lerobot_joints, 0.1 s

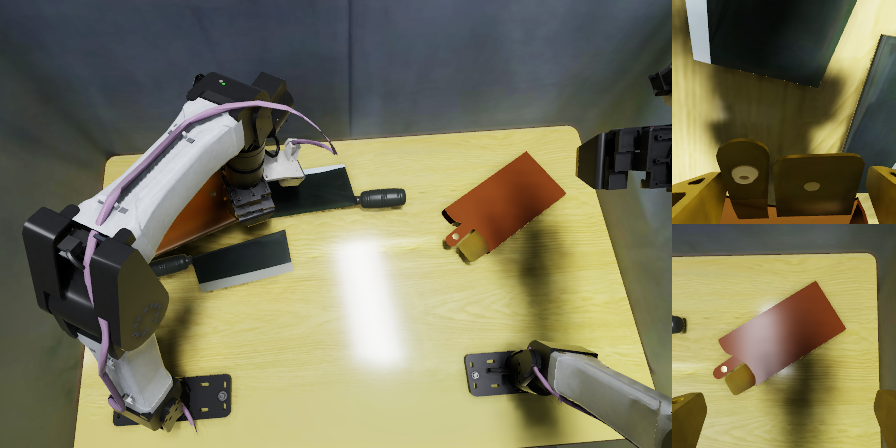R joints -11 76 97 -84 -5 -11, 269 -350 299, 46 0 -89, 1 -100 1, 88. L joints -28 121 103 -82 -9 41, 337 163 88, -8 22 -97, -94 -34 0, 71. Camera 94 17 697, 28 -2 -96, -7 -100 0
{"right_j1.pos": -11.5, "right_j2.pos": 75.9, "right_j3.pos": 96.6, "right_j4.pos": -83.8, "right_j5.pos": -5.0, "right_j6.pos": -10.9, "right_grip.pos": 93, "left_j1.pos": -27.7, "left_j2.pos": 121.1, "left_j3.pos": 103.3, "left_j4.pos": -82.1, "left_j5.pos": -9.2, "left_j6.pos": 41.3, "left_grip.pos": 76}

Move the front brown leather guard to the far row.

{"right_j1.pos": -11.5, "right_j2.pos": 75.9, "right_j3.pos": 96.6, "right_j4.pos": -83.8, "right_j5.pos": -5.0, "right_j6.pos": -10.9, "right_grip.pos": 94, "left_j1.pos": -25.2, "left_j2.pos": 118.3, "left_j3.pos": 98.6, "left_j4.pos": -77.9, "left_j5.pos": -13.8, "left_j6.pos": 56.9, "left_grip.pos": 65}
